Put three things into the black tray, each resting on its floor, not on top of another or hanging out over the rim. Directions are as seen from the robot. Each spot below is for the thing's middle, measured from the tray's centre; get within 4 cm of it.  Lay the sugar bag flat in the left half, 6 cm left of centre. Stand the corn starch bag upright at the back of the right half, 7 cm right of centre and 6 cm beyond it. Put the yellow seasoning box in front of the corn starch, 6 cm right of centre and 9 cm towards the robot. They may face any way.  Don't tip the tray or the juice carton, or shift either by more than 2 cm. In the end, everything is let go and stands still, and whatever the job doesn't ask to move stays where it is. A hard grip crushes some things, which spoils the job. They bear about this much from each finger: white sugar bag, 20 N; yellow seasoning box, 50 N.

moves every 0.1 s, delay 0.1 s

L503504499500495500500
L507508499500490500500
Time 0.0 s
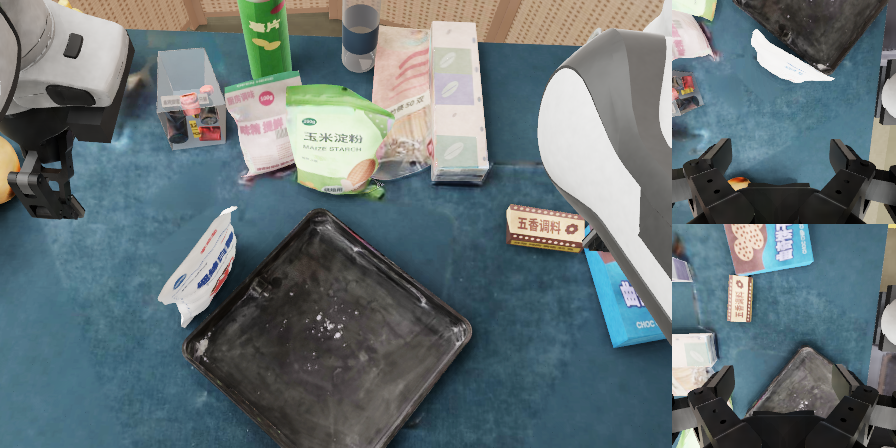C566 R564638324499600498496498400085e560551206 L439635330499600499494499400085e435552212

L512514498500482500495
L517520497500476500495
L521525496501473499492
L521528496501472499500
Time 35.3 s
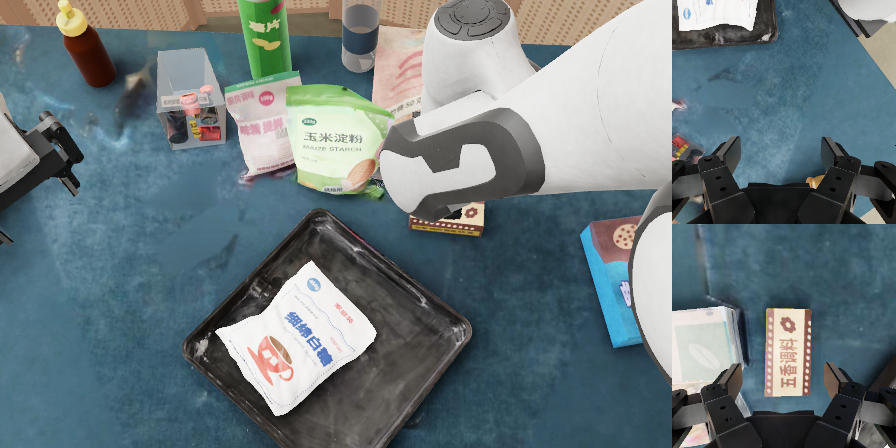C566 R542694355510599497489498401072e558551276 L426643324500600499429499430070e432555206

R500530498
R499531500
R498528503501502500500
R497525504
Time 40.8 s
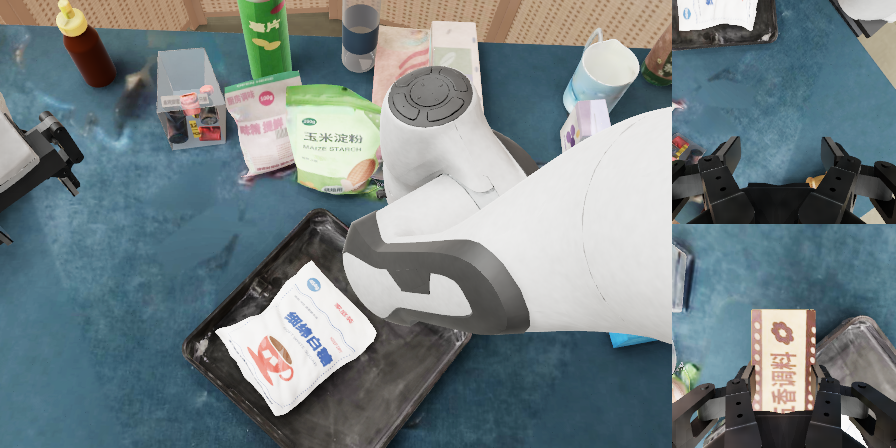C566 R530688330511599500520498402043e554544252 L426643324500600499429499430070e432555206

R483496466501489501490
R483496464501489501490
R480497459501487502490
R483497468501490502490
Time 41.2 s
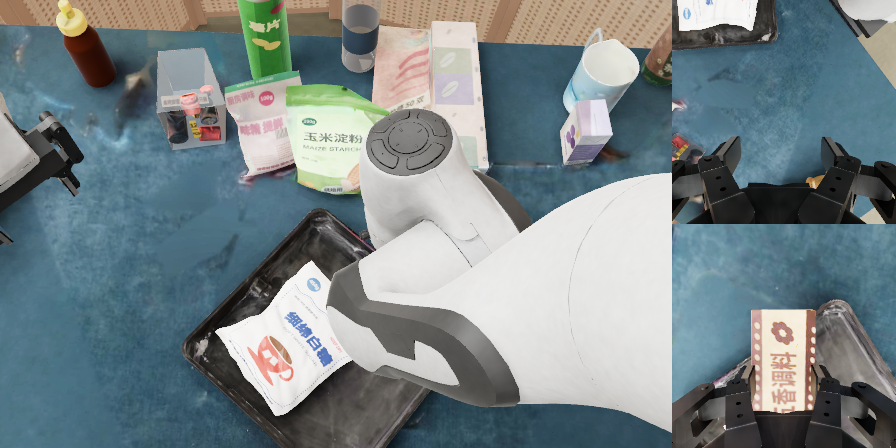C566 R525688319511599501529497404043e554544244 L426643324500600499429499430070e432555206

R484496467501489502490
R483496465501489501490
R480496460501487501490
R484496468501490501490
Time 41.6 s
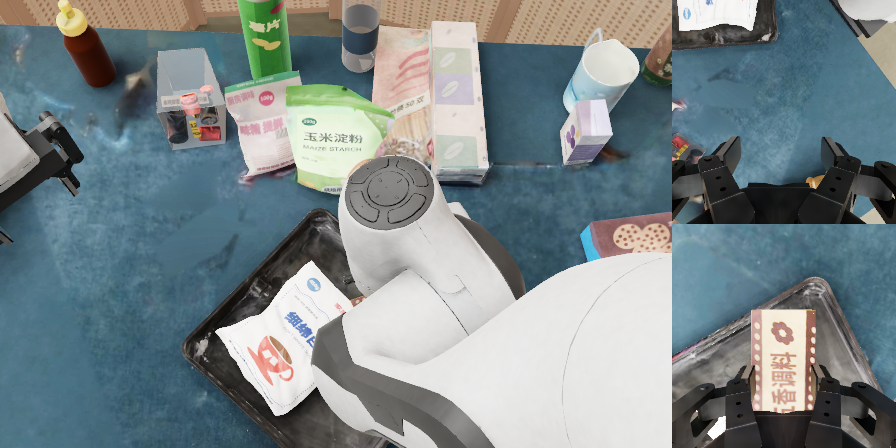C566 R520688309511599502537497407043e555544237 L426643324500600499429499430070e432555206

R484496466501489501490
R483496465501489502490
R481497459501488502490
R485497468501490501490
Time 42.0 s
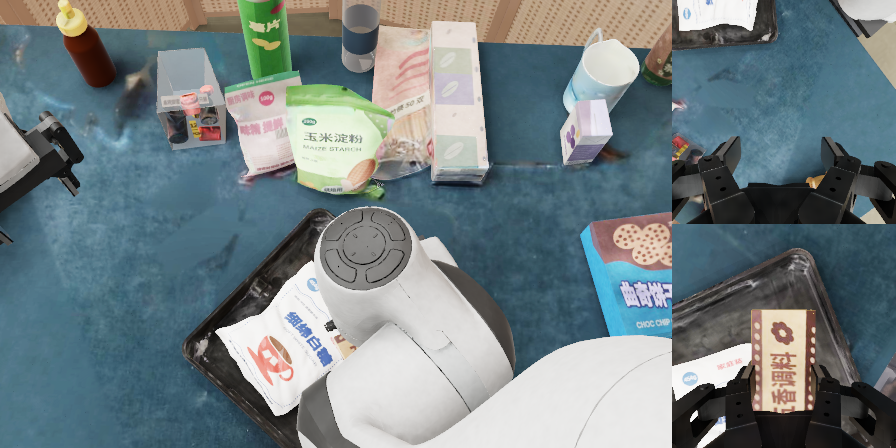C566 R516688300510599503544498410043e557544231 L426643324500600499429499430070e432555206

R486499469501490501490
R488502470500491500490
R489504470500491500490
R493506472499491500490e481517446
